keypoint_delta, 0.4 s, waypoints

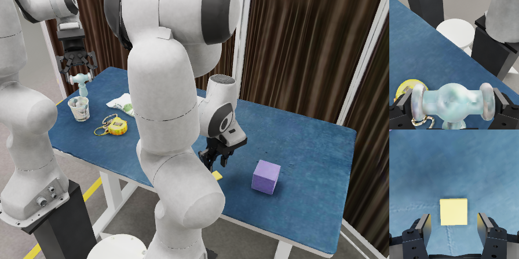R 83 799 783, 0 100 -1, -83 0 -56, 48. L -409 649 1073, 24 71 -67, -94 -1 -34, 72. Camera 856, 1 64 77, 100 -1 0

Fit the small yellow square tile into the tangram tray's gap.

R500500500496500498504500503 L480504511541491505467490478
